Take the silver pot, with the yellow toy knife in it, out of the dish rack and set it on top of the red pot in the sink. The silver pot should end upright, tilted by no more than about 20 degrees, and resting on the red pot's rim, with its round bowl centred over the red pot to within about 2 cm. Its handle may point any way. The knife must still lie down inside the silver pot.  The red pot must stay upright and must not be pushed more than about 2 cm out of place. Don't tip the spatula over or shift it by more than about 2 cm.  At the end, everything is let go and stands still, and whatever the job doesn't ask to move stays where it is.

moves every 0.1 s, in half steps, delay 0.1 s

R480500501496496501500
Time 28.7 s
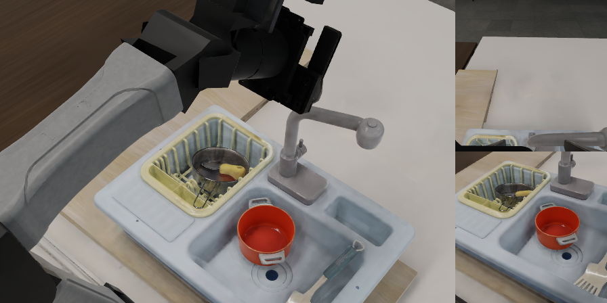C548 R522628392558550564576495435075

R460500504492492503500
R438508505483482507494
R432514506477476508494
R434526508473470506491
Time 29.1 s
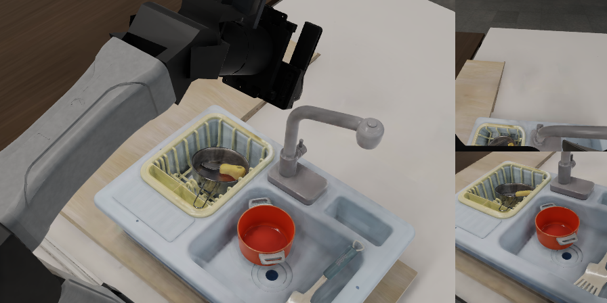C548 R515629393552556565581495441068

R439542513469468507494
R446558514465466509491
R450566516465466509495
R454568515465464509491
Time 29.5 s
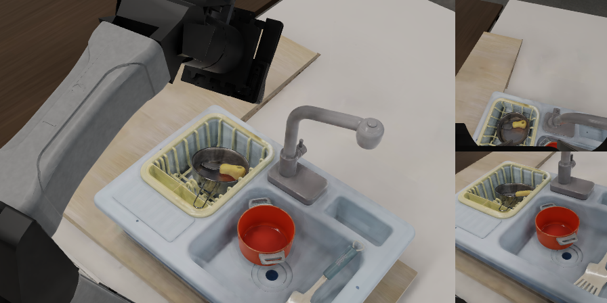C548 R505633394540567563588491454056

R454568515467462511494
R456572515467460511491
R458574515467460511495
R459580512466460513491
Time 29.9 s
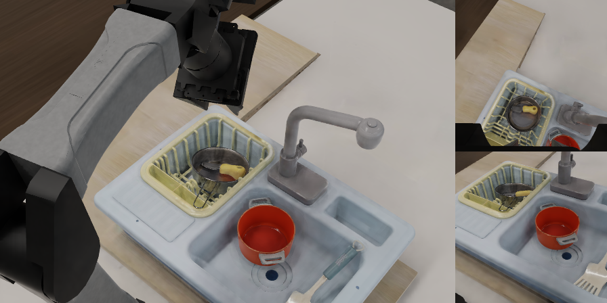C548 R498645396524580555596490474040

R461584510464460514494
R465586509464458514493
R469580509468460513500
R477558506477470512500
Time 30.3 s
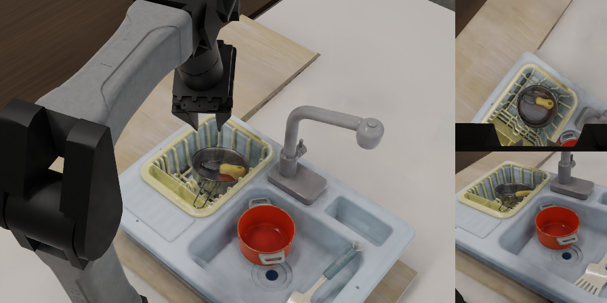C548 R493657398509590542600493494028

R480548503481472509500
R482542501481476509500
R482544503481476509500
R484540504483480509500
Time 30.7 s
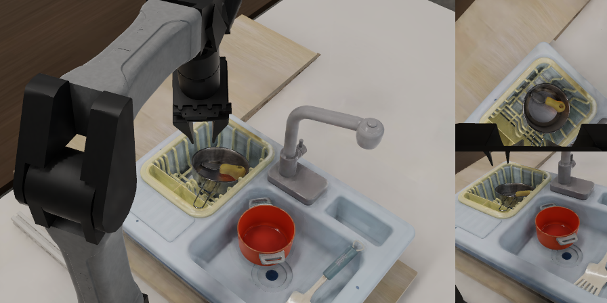C548 R491665399501594533600497506028

R486528502487482508500
R488522500489484506500
R488522502491486505500
R488524502491486505500
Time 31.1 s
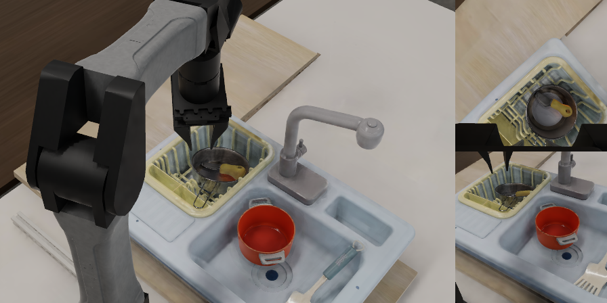C548 R490668400497596527599500513028

R490526500489488508500
R490524500489488508500
R490518500491490505500
R491512497493492505500
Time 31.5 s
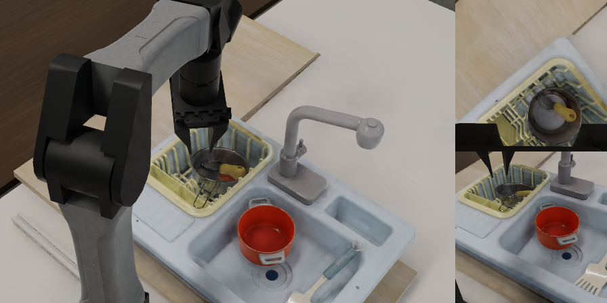C548 R490671400494597524599502517028

R491508497495494505500
R491508497495494505500
R491510497495496505500
R491510495495496505500
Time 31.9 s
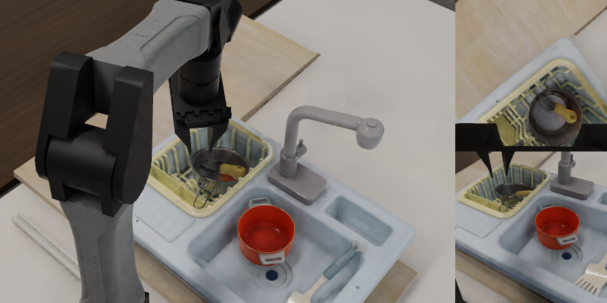C548 R489671400493597523598502518028

R493508497
R495504497
R498502498
hold
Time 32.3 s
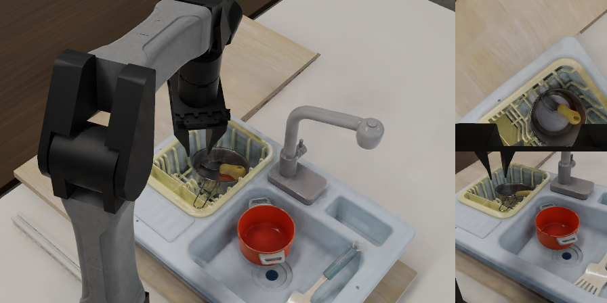C548 R489672400491597521598504520028

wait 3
R495522505
R491540507500502500500
R491546505
R489552494492506501500
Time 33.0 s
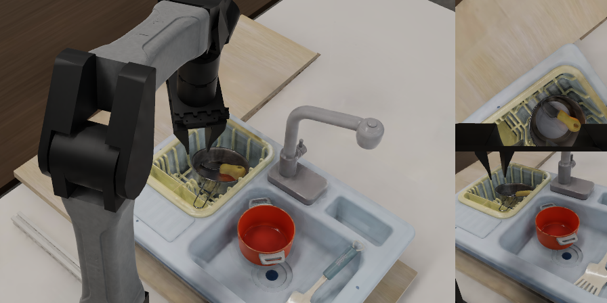C548 R488674402492597524598503522028

R491548493494506501500
R493544493494506501500
R495538491494506501500
R497534490494508501500
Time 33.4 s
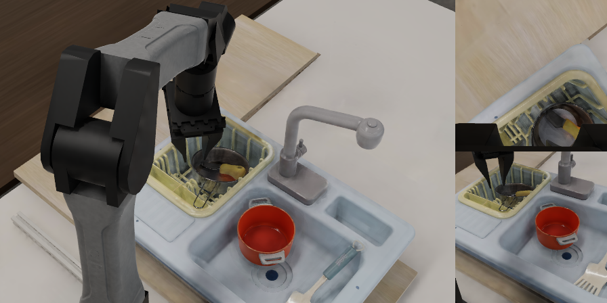C548 R487680403491597523597504522028

R497530490496508501500
R497530490496506501500
R497532490494506501500
R495532491494506501500
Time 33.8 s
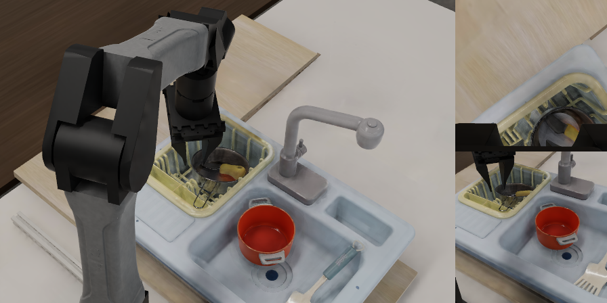C548 R487682404491597523598504521028

R496528488494506501500
R496522488496506501500
R498518488496506501500
R498516488496506501500
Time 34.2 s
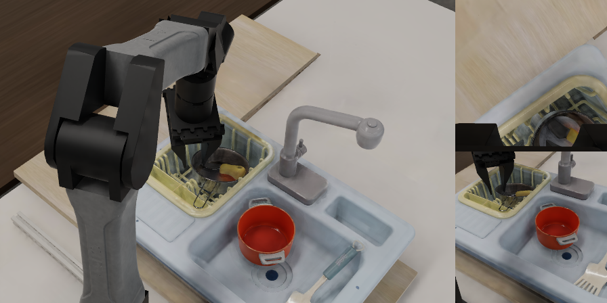C548 R487684404491597523598504521028

R498516488496506501500
R498516488496506501500
R498510490496504501500
R501506494
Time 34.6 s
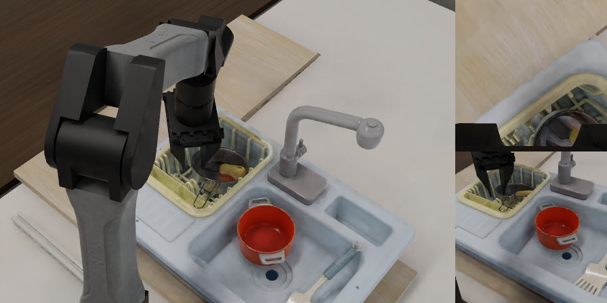C548 R486685403491597522598505520028

R502502498
R502502498
hold
R502500500500500498472
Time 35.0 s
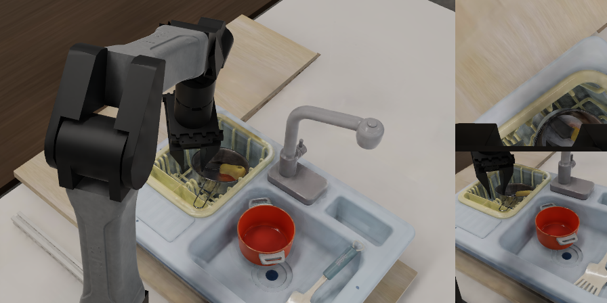C548 R486686403490597521598505519028

R502500500500500498472
R502500500500500498487
hold
hold
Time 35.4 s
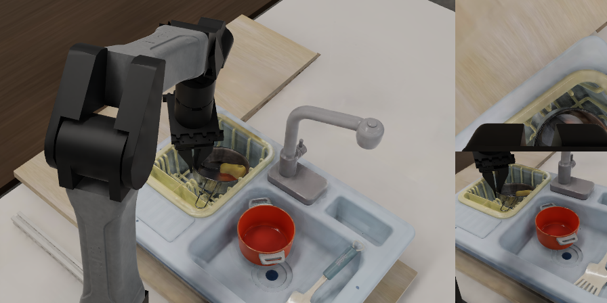C548 R486686403491597521598505519004

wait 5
R500476500510500498496
R500450500519500495496
R500412502533500491496
R503380508544500485496
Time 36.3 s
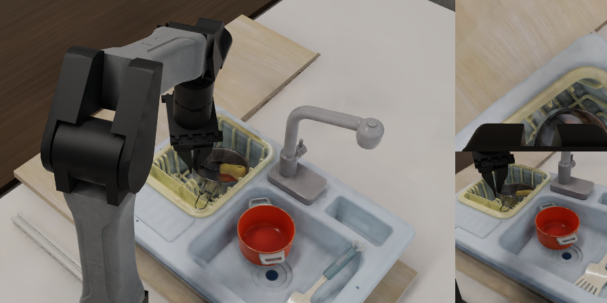C548 R486684402492597524598503519004

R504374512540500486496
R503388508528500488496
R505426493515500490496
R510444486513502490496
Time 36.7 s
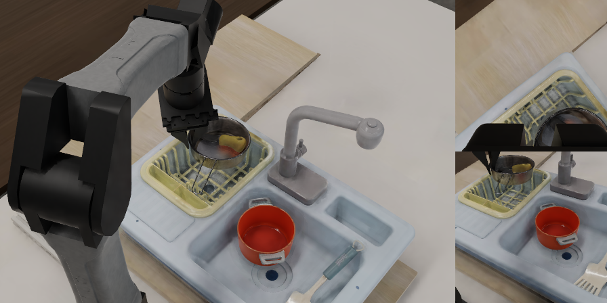C548 R486669402498592539598494519002

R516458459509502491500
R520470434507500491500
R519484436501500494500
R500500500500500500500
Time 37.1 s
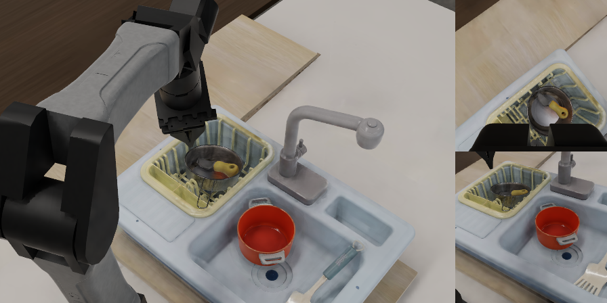C548 R487665397501590543598490518000

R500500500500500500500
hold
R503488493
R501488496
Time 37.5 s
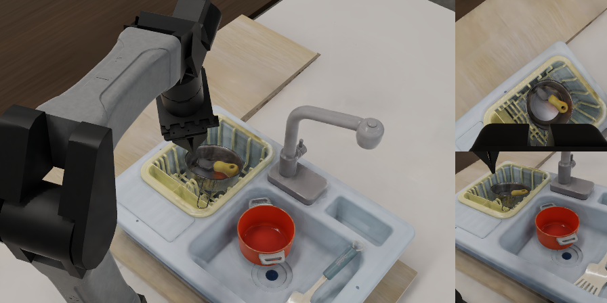C548 R487666395502591541598490518000

R498492502493496505528
R495496509481492511528
R493498523474486516521
R494494537477484520500
R494514539490486514500
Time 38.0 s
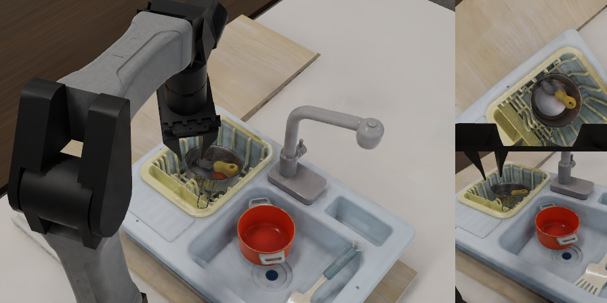C548 R486669395495597526598500520028

R491530536503490508500
R492528526507492503500
R485534510503494504500
R487536508501494504500
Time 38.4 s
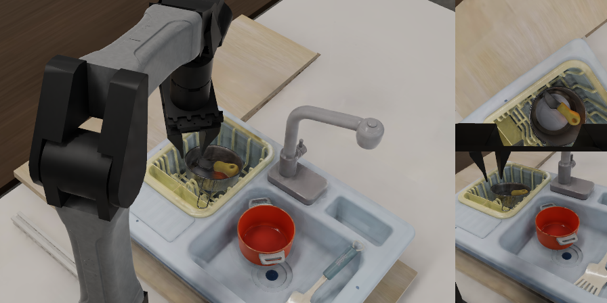C548 R486673400492597524597502523028

R489536506499496504500
R491530505
R491524505
R490516503
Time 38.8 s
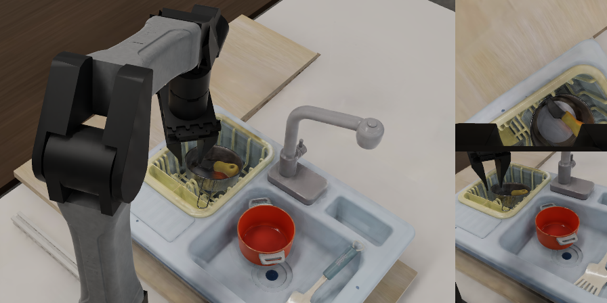C548 R485679401491597523597503525028

R492514503
R493516505
R493518505
R492516503
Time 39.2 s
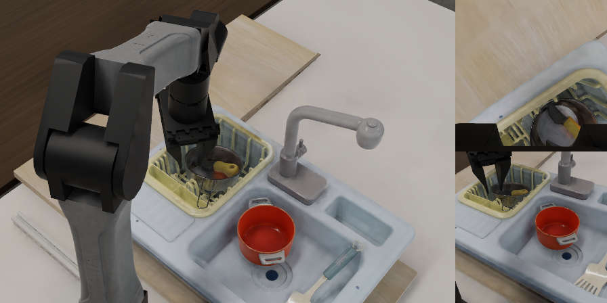C548 R485682402491597524597503525028

R492510501
R494504501
R494502501
R494500503
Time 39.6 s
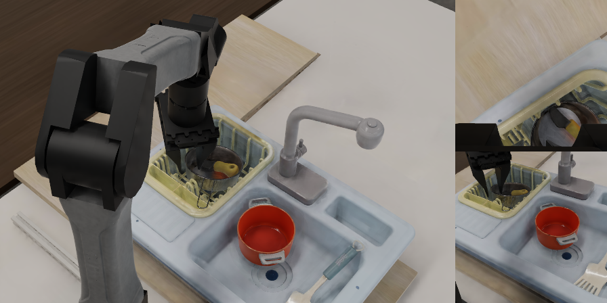C548 R485684402491597523597503525028

R494500503
R494500503
R494500503
R496498503
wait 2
R500498502502500502472
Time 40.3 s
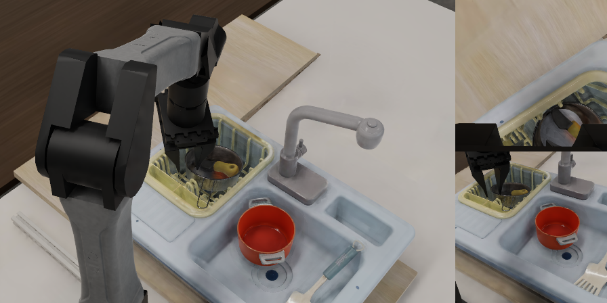C548 R484684402490597523597504525028

R500498502502500500472
R502498500500500500487
hold
hold
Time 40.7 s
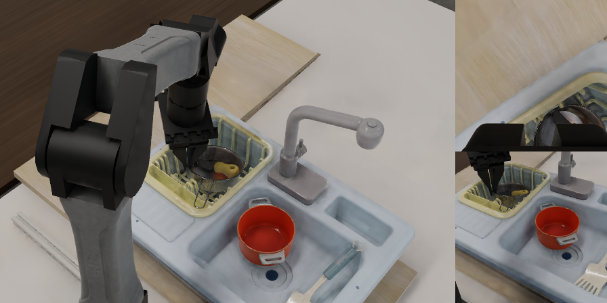C548 R484684402489597524597505526004

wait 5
R500474500510500497496
R500450500519500495496
R500416502531500491496
R500390500541500488496
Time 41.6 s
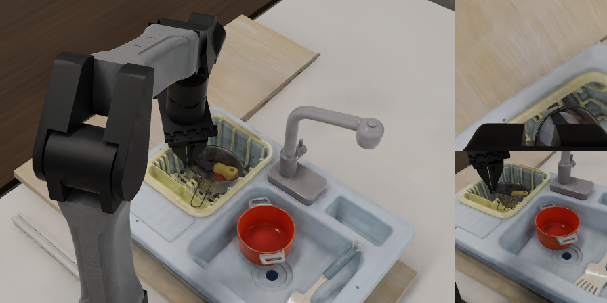C548 R484682402490596525597504526004

R500392500536500486497
R500406498528500488497
R506442485514502488497
R511460480510502488497
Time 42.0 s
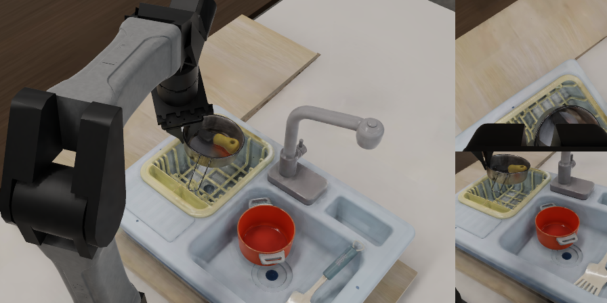C548 R484667402495590543596494526004

R524468458508502487497
R532478434504502487497
R531490437500500490497
R539498435500500490497
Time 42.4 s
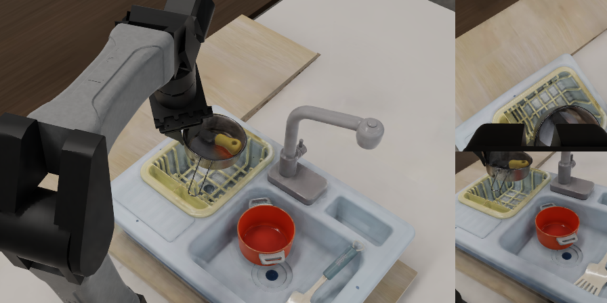C548 R485662396498589546596490524004

R542500431500498488497
R535500438500496490497
R535502440502494490497
R541510437503494491497
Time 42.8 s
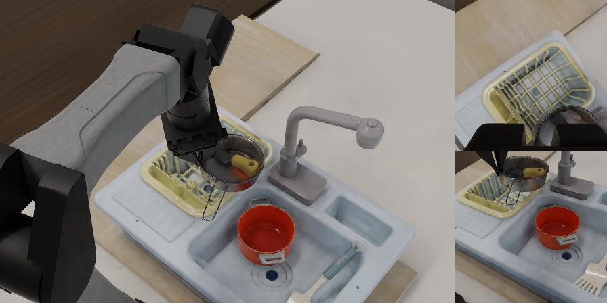C548 R491663386502589545597486522004

R534512444501494494497
R537520448501492492497
R535528450501492494497
R539532450501492492497
